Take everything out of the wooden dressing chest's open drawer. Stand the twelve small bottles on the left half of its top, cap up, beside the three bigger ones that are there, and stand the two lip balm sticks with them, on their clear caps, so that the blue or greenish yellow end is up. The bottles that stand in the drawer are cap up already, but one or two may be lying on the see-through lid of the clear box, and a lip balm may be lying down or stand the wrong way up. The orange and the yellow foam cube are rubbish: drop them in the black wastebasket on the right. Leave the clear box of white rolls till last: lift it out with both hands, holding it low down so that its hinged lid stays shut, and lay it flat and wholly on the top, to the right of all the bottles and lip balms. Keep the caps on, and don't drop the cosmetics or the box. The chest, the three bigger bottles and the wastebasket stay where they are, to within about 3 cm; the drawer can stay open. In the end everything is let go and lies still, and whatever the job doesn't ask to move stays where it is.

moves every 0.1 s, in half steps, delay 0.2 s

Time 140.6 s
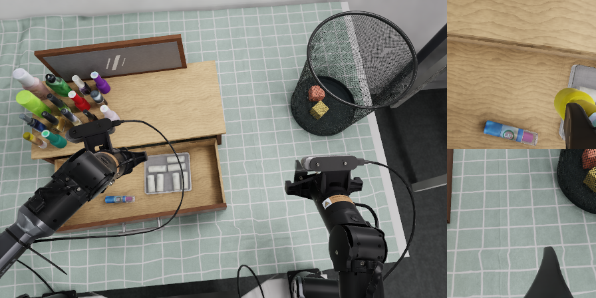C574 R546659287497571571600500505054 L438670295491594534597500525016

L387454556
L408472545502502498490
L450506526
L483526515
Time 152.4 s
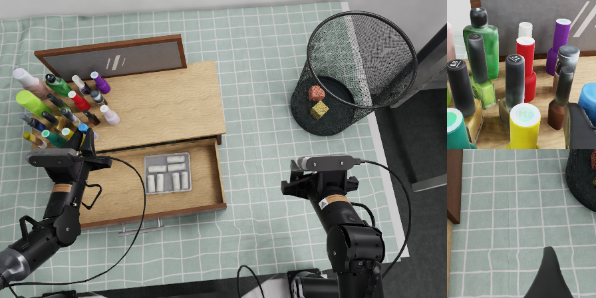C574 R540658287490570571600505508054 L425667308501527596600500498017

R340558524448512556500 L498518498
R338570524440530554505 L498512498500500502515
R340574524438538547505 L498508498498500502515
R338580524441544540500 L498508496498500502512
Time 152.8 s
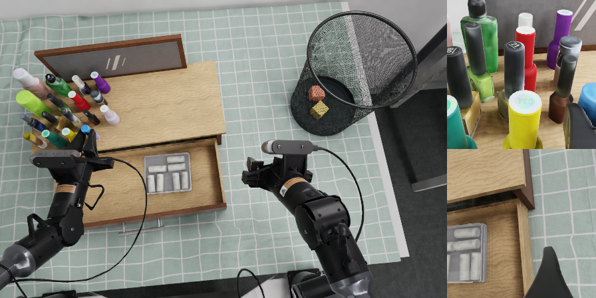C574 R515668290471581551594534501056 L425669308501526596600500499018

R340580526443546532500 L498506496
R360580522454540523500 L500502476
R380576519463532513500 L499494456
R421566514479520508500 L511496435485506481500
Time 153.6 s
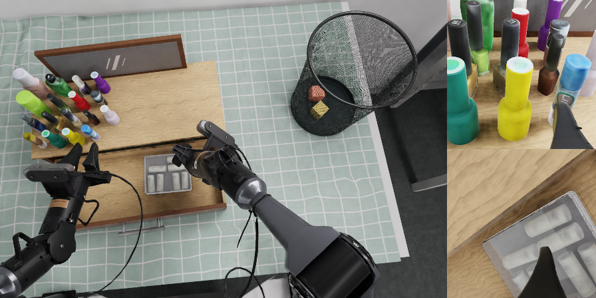C574 R479693295466591524579542455058 L427670297511537592599486494032

R494496504 L565554467421510436500
R496496504 L566552475418506438500
R496496504 L566558475416506440500
R496498504 L560560480424506450500
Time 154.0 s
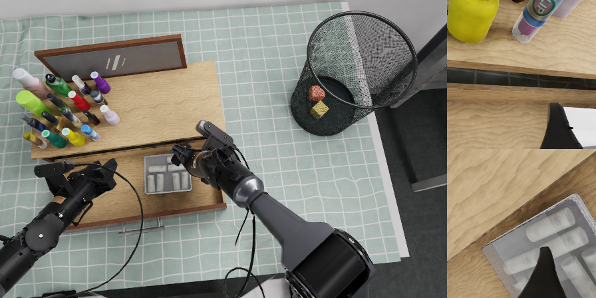C574 R479693295466591525579542455058 L437679291533565568588452503038

L553556486435508459500
L546546497460504473500
L538538503479502484500
L524520504493502491500
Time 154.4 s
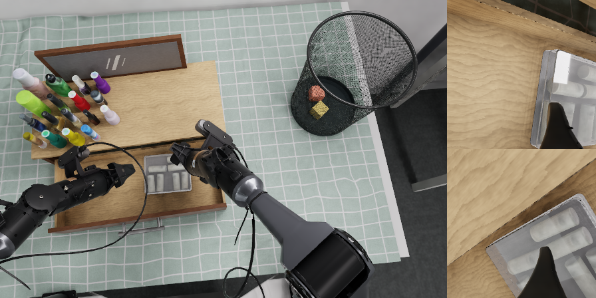C574 R478693296465590525578543455058 L444691289549577540576440523038

L516504503
L512494505
L510492503
L510492503
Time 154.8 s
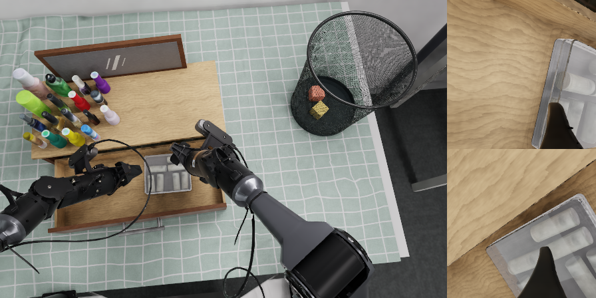C574 R478693296465590525578543455058 L446694289551578537575439526038

L508494501
L504496500
hold
hold
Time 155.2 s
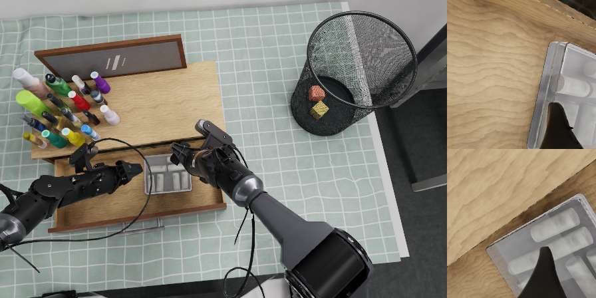C574 R478693296465590525578543455058 L446693290551577538574438525038

hold
R498522506498504500500 L512520507502500506505
R495544512498506498500 L519542515505500510505
R493552510498506498500 L519550515505498510500
R494550506 L509548515505496508500
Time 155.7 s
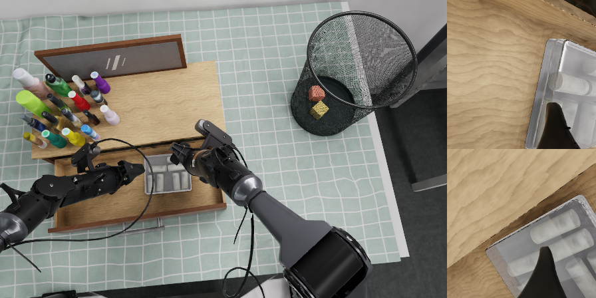C574 R478696297466591525578542454058 L449696290551578537576439524042

R492540499 L505538508504496504500
R494534496 L504534502
R489526491 L510528497
R483518487 L517520493
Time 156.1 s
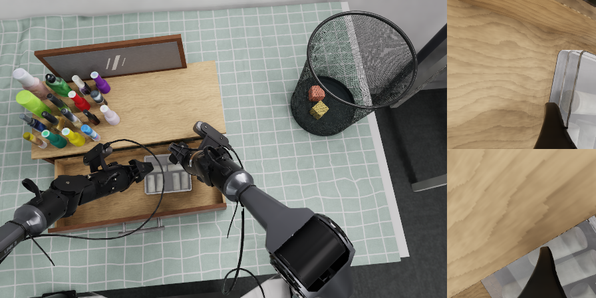C574 R476702298466590526578543454058 L451702293549577540577440523042

R481512487 L519514491
R481504489 L517510491
R486502493 L511506493
R488502493 L511506491
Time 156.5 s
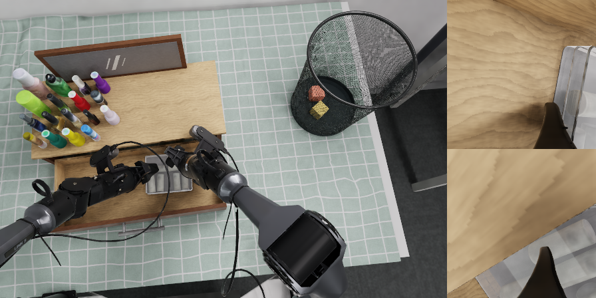C574 R474705297467591526578542453058 L453704293547578541577441524043

R488502493 L511504491
R488502493 L511504491
R488502493 L511504489
R488502493 L511504489
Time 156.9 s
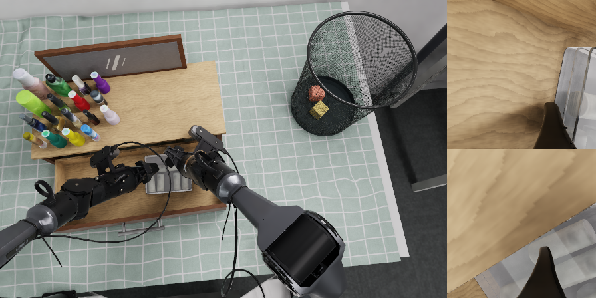C574 R474705297467591526578541453059 L453704293546578542577442524043

R488502493 L511504491
R490502493 L509504491
R490502493 L509504491
R490502493 L509504491
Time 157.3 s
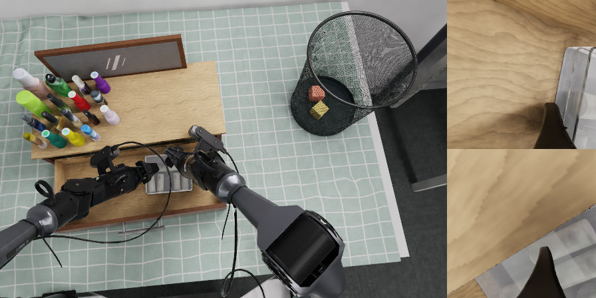C574 R474705297468591526578541453059 L453704293546578542578442524043

R490502493 L509504493
R490502493 L509504491
R490502493 L509502493
R490502493 L509502493
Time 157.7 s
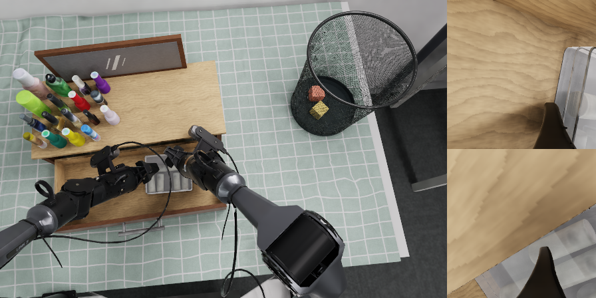C574 R474705297468591526578541453059 L454704293546578542578442524043

R490502493 L509504491
R490502493 L509504493
R490502493 L509504493
R490502493 L509502491
R491494491 L507492490
R491486489 L507484486
R491474485 L509472485
R493462483 L509460483498502498500
R495448486 L511446485
R495436492502498506500 L513436489
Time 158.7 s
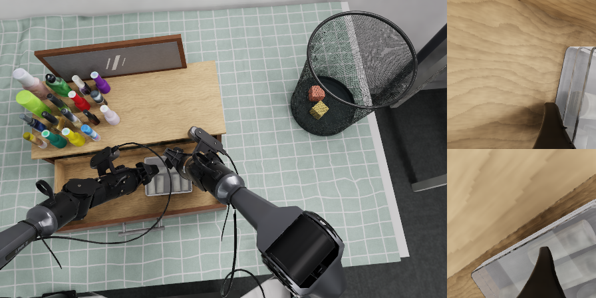C574 R474704294469592524579539452059 L454704290545580540579444525043

R496430496504498506500 L515428493
R498426498506498506500 L516426495506500496500
R502422500506500506500 L520420498506498496500
R504418504508498507500 L522416500506496496500
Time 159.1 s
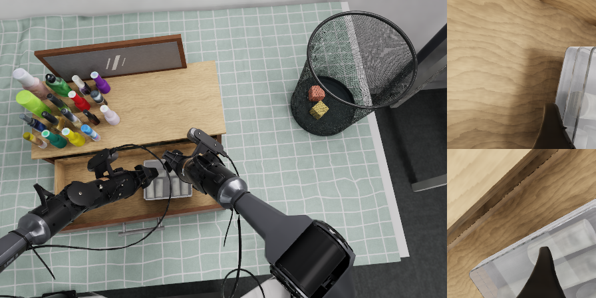C574 R475698291470593521580537452059 L455697288545581538579444526043

R509410509507500509500 L528408506506496494500
R513406515507500509500 L533402513508496495500
R524402532507498511500 L544396529510494495500
R531400544507498511500 L553394546511494493500
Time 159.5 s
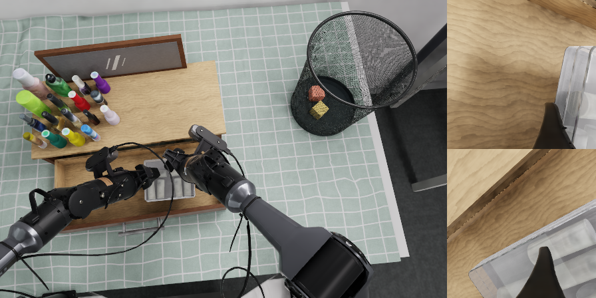C574 R478688291470593521581536454059 L458688286544582536579445527043

R533412563507500511500 L555400572513492491500
R535428571505500508500 L555414590513494491500
R530446580503500508500 L550432606513494491500
R526462584 L544440614513494491500
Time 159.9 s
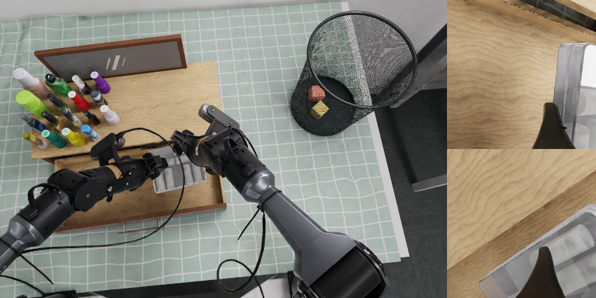C574 R484675301468592524580540456059 L465677292543583536580447528043

R518476586 L533446621515494489500
R512482585496500504500 L525446626517494489500
R506488585496500504500 L518448628517494489500
R502490582496498504500 L514452627517494489500
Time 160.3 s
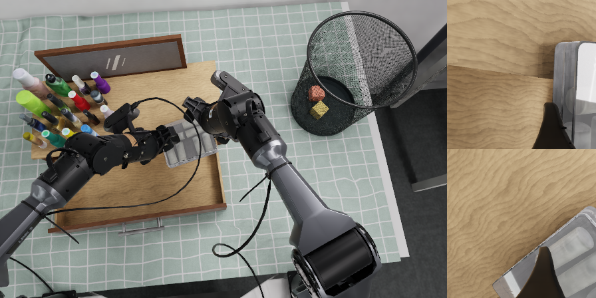C574 R489671318468591527580541456059 L471675307542584535580448529043

R499496572494498504500 L509460617517494489500
R493504560494498504500 L506464607517494489500
R492516529494498506500 L504478577515494489500
R492526505494496506500 L502488552515496489500
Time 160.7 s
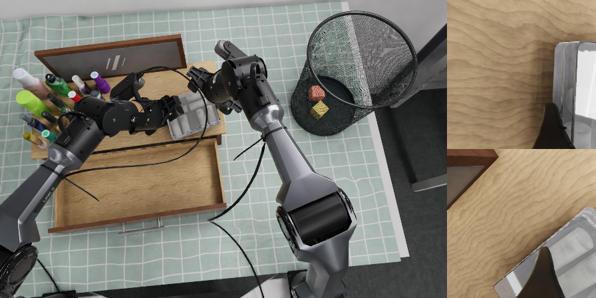C574 R490671334468591527579541455059 L472675323542584535580448529043

R493518491494496504500 L503480534515496489500
R493508491 L504468532517494489500
R493500489 L504462532517494489500
R493498489 L504462530517494489500
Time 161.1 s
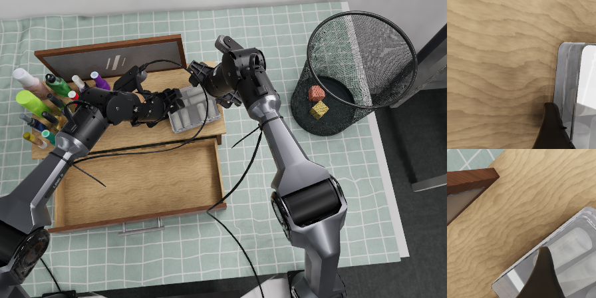C574 R490675336468591525580541455059 L472679325542584534580448529043

R493498489 L504462530517494489500
R493498489 L504462530517492489500
R493498489 L504464528517494489500
R491498489 L504468520513496491500
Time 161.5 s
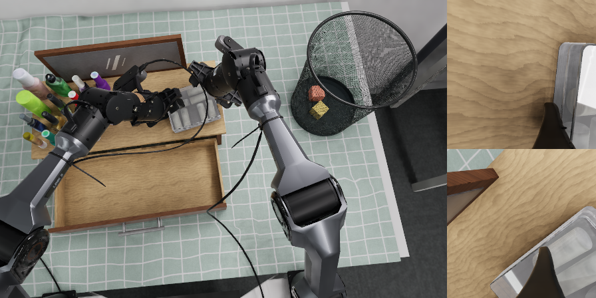C574 R490675336468591525580541455059 L472678327543583536580447529043

R491496491 L507474511508498495500
R490494493 L508480503504500496500
R492492495 L510488497
R492492497 L510492497
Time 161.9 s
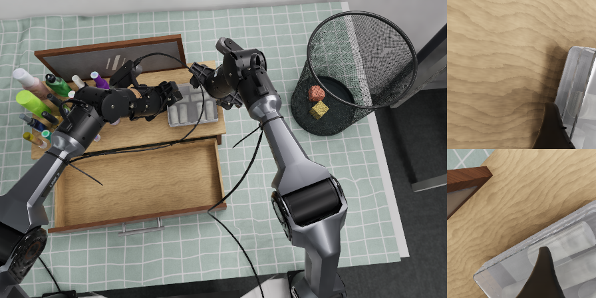C574 R491676335467591524579540454059 L471675330544580541577443528043

R492494497 L508494497
R492496497 L508496495
R492496497 L508498495
R492496497 L508500495
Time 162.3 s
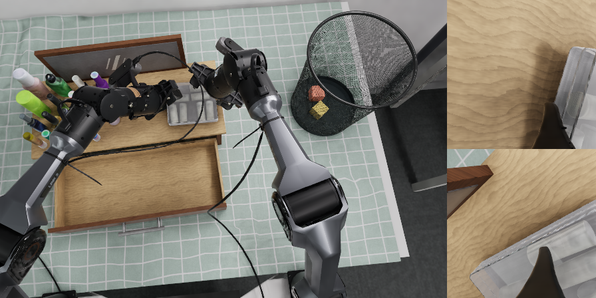C574 R491675335467591524580540455059 L471675330544579542577443527043

R492496499 L508500495
R492496499 L508500495
R492496497 L508500495
R492496497 L508500495
R492496499 L508500495
R492496499 L508500495
R492504499 L508512495
R492514499 L508522497
R492518499 L508528495
R492516503 L509532493
R489510507506500504500 L509534491
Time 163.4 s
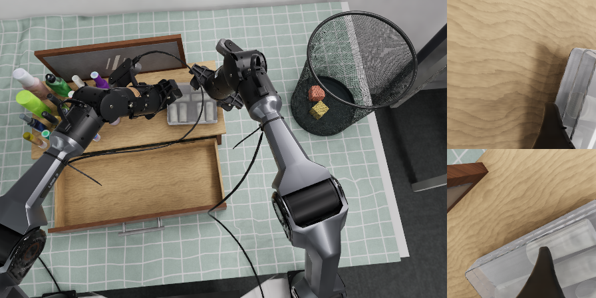C574 R491677333467592522580539454059 L471675331545578544577442526043

R489508509506500504500 L507534488494502502500
R489506509 L507532486492502501500
R491506509 L507532484492502501500
R497506512 L503530486492502503500
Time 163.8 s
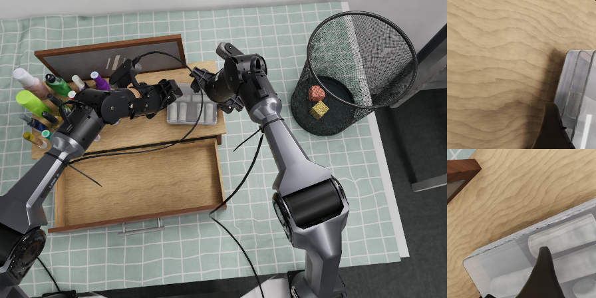C574 R491678333467592523580540455059 L471676332545577545576440526043

R503506516 L497528488492504503500
R509506519 L489528487492504503500
R516506521 L481528489492504503500
R522506522 L477528486490502503500
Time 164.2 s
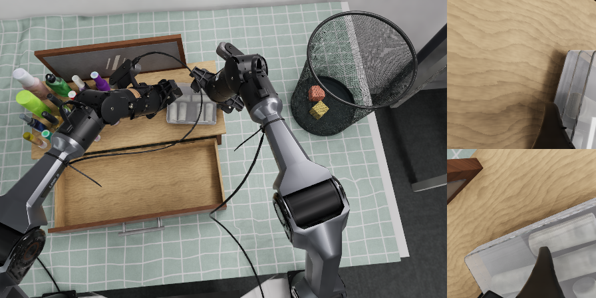C574 R491678333465591522580541455059 L471676332546576545576440525043

R530504522 L471526486490502505500
R535504521504504496500 L469524486492502505500
R541502521504504494500 L465522487491502507500
R543498521504504494500 L465518489491502507500
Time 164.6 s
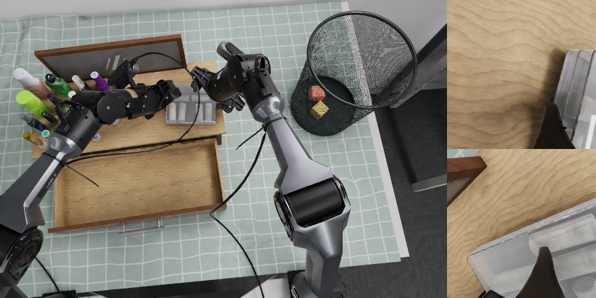C574 R490678334463590522579543456059 L470676332547576545575438525043

R545490521504504494500 L463514491491500507500
R543492521505504492500 L463518491491500509500
R543494519505504492500 L462524493491500509500
R543496519505504492500 L464530493489500509500
